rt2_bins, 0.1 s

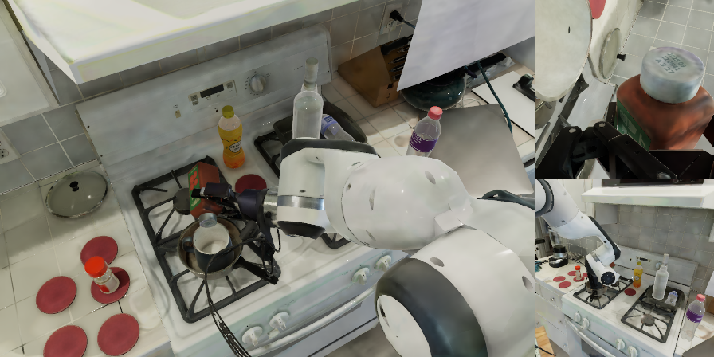R 544 311 192, 44 86 -27, -7 33 94, 71. Camera -4 260 959, 60 -11 -79, -18 -98 0

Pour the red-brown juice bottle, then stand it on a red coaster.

0 125 131 132 129 143 128 162
